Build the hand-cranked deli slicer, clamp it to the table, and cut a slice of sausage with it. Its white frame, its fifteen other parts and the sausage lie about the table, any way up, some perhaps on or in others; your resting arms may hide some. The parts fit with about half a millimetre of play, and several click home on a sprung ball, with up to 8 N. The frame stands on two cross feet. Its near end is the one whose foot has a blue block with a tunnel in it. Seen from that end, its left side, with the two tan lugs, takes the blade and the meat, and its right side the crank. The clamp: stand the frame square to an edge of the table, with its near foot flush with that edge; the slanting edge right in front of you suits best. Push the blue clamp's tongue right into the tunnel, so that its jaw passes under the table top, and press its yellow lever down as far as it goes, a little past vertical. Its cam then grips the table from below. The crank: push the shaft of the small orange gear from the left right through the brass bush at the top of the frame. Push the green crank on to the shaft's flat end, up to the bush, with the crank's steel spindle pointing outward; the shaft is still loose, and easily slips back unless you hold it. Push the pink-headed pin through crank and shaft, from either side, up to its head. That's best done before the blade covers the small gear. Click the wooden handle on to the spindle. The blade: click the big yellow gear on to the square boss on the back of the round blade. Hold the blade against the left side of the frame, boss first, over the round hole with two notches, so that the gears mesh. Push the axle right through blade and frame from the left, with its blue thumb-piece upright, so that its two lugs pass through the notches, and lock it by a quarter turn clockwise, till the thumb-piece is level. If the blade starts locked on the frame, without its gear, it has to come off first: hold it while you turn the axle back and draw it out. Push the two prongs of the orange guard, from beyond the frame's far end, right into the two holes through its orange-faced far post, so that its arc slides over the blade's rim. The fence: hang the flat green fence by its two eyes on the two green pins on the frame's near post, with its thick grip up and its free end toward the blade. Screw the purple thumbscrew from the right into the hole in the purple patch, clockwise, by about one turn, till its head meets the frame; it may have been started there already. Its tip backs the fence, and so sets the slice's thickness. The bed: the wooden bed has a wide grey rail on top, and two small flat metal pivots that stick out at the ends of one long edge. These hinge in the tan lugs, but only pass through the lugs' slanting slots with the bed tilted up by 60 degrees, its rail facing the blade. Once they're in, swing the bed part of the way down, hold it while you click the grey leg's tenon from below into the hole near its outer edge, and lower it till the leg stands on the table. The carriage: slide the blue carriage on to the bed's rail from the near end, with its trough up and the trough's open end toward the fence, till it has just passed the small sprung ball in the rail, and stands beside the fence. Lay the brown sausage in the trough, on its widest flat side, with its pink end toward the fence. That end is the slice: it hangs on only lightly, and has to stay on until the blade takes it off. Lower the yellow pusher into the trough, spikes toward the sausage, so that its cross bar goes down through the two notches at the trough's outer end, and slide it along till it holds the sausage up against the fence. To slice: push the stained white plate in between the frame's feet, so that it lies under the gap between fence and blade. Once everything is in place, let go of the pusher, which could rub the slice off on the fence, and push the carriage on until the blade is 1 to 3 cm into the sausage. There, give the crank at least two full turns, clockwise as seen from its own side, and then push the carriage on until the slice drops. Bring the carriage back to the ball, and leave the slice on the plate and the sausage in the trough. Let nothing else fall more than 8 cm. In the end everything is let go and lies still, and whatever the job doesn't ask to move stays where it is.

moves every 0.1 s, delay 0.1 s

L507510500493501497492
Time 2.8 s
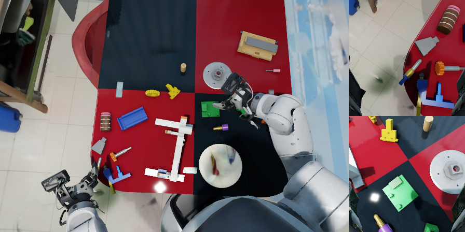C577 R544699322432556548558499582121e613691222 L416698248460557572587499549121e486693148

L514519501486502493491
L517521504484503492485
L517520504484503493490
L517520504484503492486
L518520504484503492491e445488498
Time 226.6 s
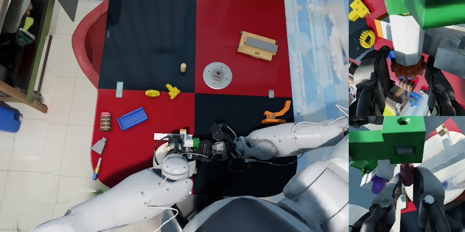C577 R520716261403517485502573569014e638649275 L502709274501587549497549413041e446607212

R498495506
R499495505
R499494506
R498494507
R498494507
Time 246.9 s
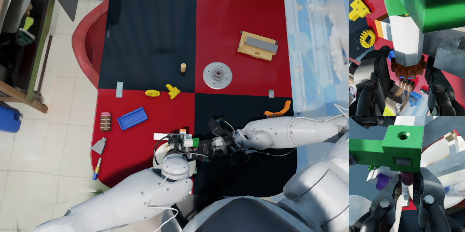C577 R520715262404510472488573568014e637651275 L502709274501587549497549413041e446607212

R500500500500500500490
hold
hold
hold
hold
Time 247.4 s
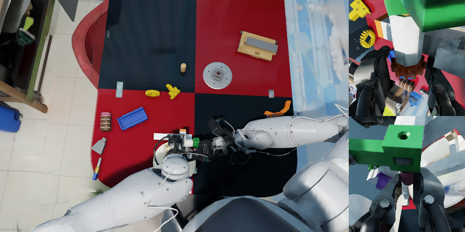C577 R520715262405510472488572568014e637651275 L502709274501587549497549413041e446607212

R499499502500502501490
R499498504
R500496505
R500496506
R500500500
R500500500500500500490
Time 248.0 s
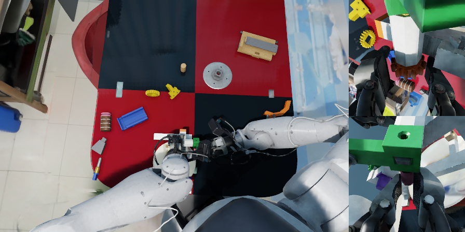C577 R520715262404510473488572568014e637651275 L502709274501587549497549413041e446607212

hold
hold
R501500502502499500490
R501500502504499500490
R500500503503500501490
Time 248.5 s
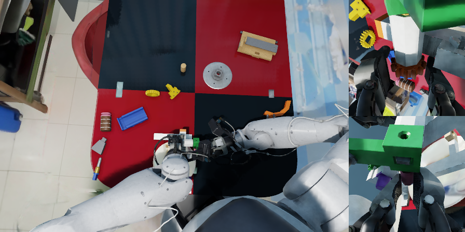C577 R520715263404510473488571569014e637651275 L502709274501587549497549413041e446607212

R499499503501502502490
R499498502499502502490
R499498502498502502490
R500498502497501501490
R500498502496500500490
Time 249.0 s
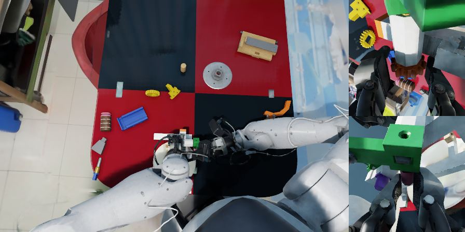C577 R520715263404508474487571569014e637652275 L502709274501587549497549413041e446607212

R501499502498499499490
R501499503500499498490
R501500503501499498490
R501500503502499499490
R500499503502501500490
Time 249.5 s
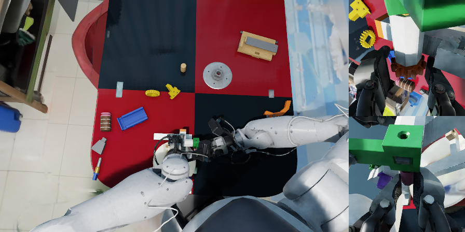C577 R521714262405510471487573567014e637651275 L502709274501587549497549413041e446607212

R499499503502502501490
R499499503
R499499503
R500499502
R500499502
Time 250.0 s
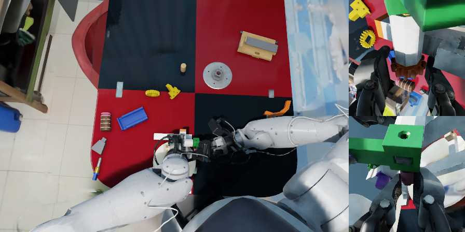C577 R520715263404510472487572569014e637651275 L502709274501587549497549413041e446607212

R499499503
R499499503
R500499502
R500499502
R499499503
R499498503
R500497505
R500495506
R500495507
R499493508
R500500500500500500490
hold
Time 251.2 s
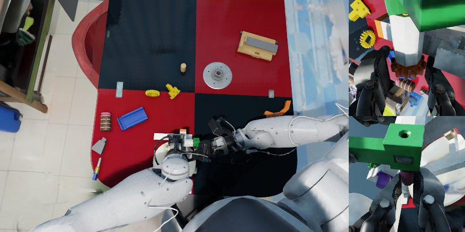C577 R521715262405511472488572568014e637650276 L502709274501587549497549413041e446607212

hold
hold
R499499501501502501490
R497499502503503503490
R498498502500503503490
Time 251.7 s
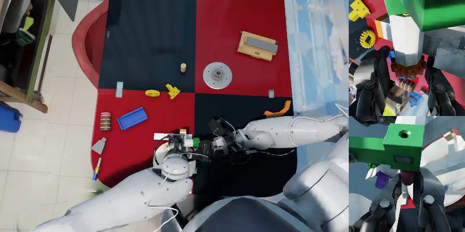C577 R521715263404510474488570570014e637651275 L502709274501587549497549413041e446607212

R498498501497503503490
R499498502496501501490
R500498502496500500490
R500499502498498499490
R500499503499498498490
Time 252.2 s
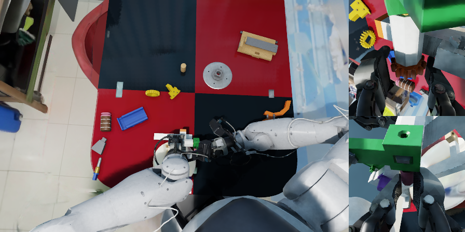C577 R520714262404507473487574566014e637652275 L502709274501587549497549413041e446607212

R500500503502498497490
R500500503503499498490
R499499503504500500490
R499499503504501501490
R499498503501502501490
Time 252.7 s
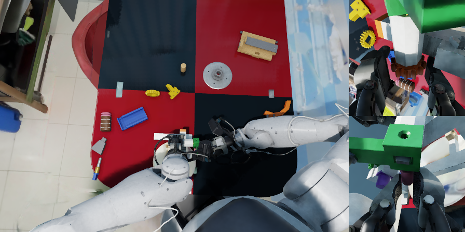C577 R521715263405511472487571569014e637651275 L502709274501587549497549413041e446607212

R499498502498502502490
R499498502
R499498503
R499498502
R499498502
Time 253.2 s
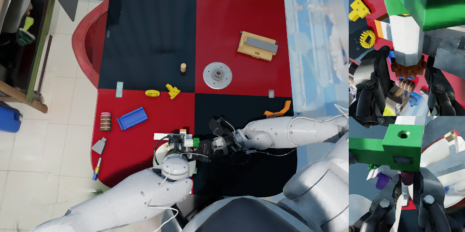C577 R521715263404509473487572568014e637651275 L502709274501587549497549413041e446607212

R499498503
R499498502
R499498502
R499498502
R499499502
R499499502
R499497504
R500495505
R500495506
R499494507
R500500500500500500490
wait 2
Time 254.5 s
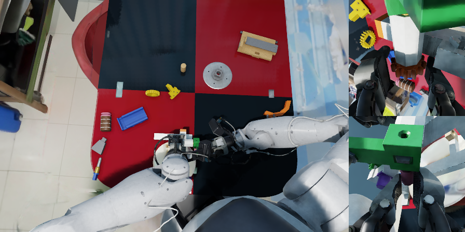C577 R521715262404509472487572568014e637651275 L502709274501587549497549413041e446607212

hold
hold
R498499501500502502490
R497499502501505504490
R497498502499503502490
R499498501496500500490
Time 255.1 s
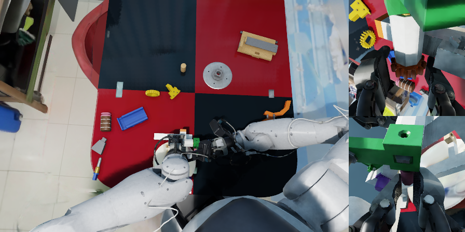C577 R520714263403507475488572569014e637652275 L502709274501587549497549413041e446607212

R500498502497498498490
R500499503499497497490
R501500503502497497490
R501500504503498498490
R500500504504500499490
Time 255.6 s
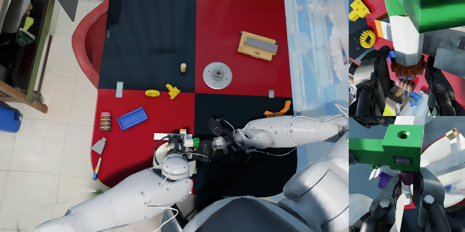C577 R521714262405510470487574566014e637651275 L502709274501587549497549413041e446607212

R500500504506501500490
R499499504504503502490
R499498503502504504490
R499498502499502502490
R499497502496500500490
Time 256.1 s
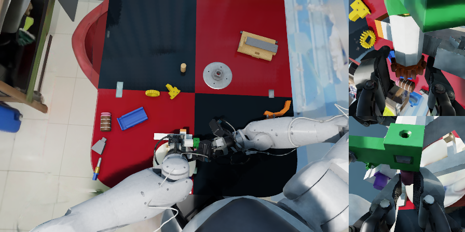C577 R521715263404509474488570570014e637651275 L502709274501587549497549413041e446607212

R499498502
R499499503
R499499503
R499499503
R499499503
R499499503
R499499503
R499499503
R499499502
R499499502
R499498504
R499496505
R499495506
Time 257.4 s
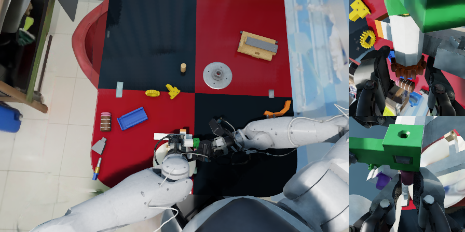C577 R521714262404509473488572568014e637651275 L502709274501587549497549413041e446607212

R499494507
R500500500500500500490
hold
hold
hold
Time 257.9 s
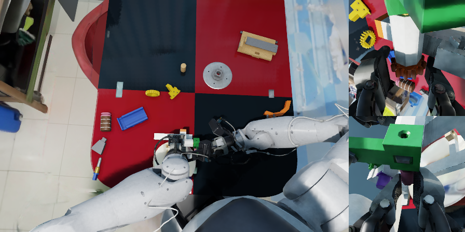C577 R521714262404510472488572568014e637651275 L502709274501587549497549413041e446607212

R500503497
R500506494
R500506494
R501508491
R502510489
R503511488
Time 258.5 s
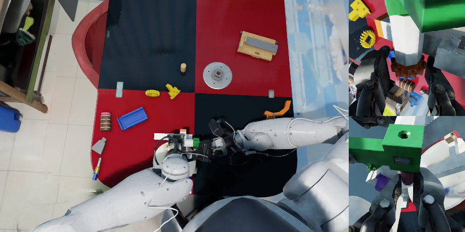C577 R520716261404508473487572569014e636653274 L502709274501587549497549413041e446607212

R502507492
R502507493
R502508492
R502508491
R502508491
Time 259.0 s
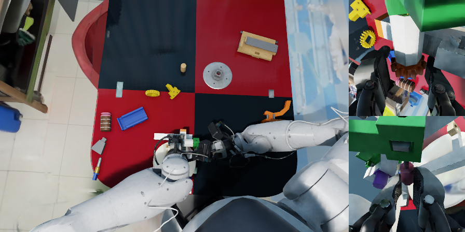C577 R520718259404508473487572568014e636655273 L502709274501587549497549413041e446607212

R502507493
R502505495
R503503496
R503503496
R502503496
R502503496
R502503496
R502503496
R502503496
R502502497
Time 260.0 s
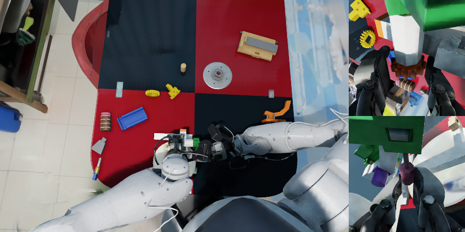C577 R520719258404509473488572568014e636656273 L502709274501587549497549413041e446607212

R501501498
hold
hold
R500501499
R500501499501501500490
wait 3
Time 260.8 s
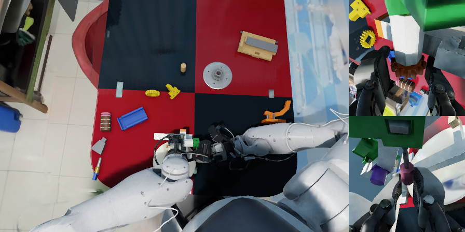C577 R521720258404510474488572569014e636655273 L502709274501587549497549413041e446607212

hold
R500498501
R500497503
R500497504
R500496505
R500495505
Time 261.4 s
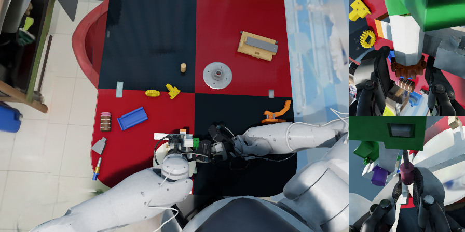C577 R521719258404510474489572568014e637655273 L502709274501587549497549413041e446607212

R500494506
R500494506
R499496505
R499496505
R499494507
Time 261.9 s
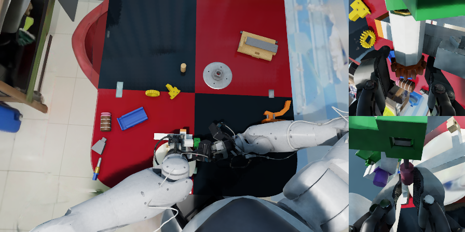C577 R521717259404510474489572568014e637653274 L502709274501587549497549413041e446607212

R499493508
R499494506
R498493508
R500500500500500500490
hold
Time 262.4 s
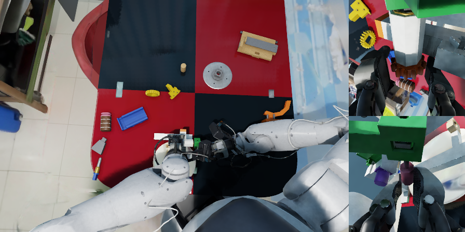C577 R521717260404511473489572568014e637652274 L502709274501587549497549413041e446607212

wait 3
R499500501
R498500502500501502490
R498500502
R499498503
R500497505
R500495506
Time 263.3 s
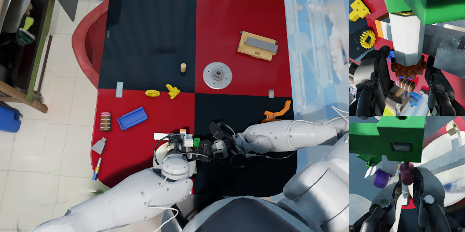C577 R521717260404509474488572568014e637653274 L502709274501587549497549413041e446607212

R499496506
R499495507
R499494508
R500493508
R499494507
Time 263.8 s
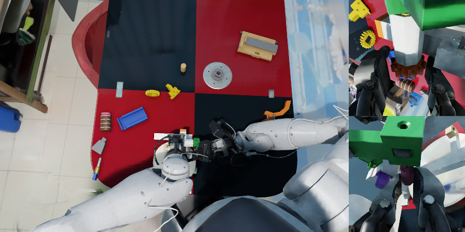C577 R521715262404509474488572568014e637652275 L502709274501587549497549413041e446607212

R500495506
R499495507
R499495507
R499493508
R500500500500500500490
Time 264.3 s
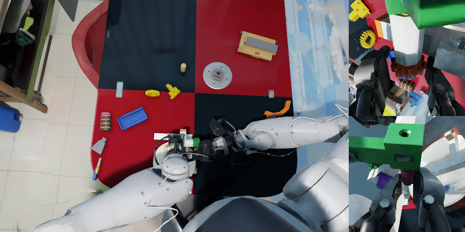C577 R521714262404510473488573568014e637651275 L502709274501587549497549413041e446607212

hold
hold
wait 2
R500498502
R500497504501501501490
R500496505
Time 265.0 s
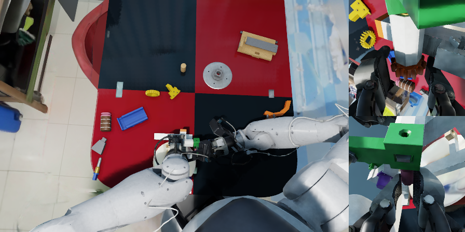C577 R521714262404510473488572568013e637651275 L502709274501587549497549413041e446607212

R500500500500500500490
hold
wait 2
R501500501502500500490
R501500502503500500490
R500499502502501501490
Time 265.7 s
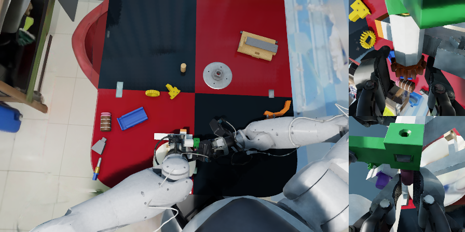C577 R521715262404510474488571569013e637651275 L502709274501587549497549413041e446607212

R500499502501502502490
R500498502499502502490
R500498502498501502490
R500498502497500501490
R501498502
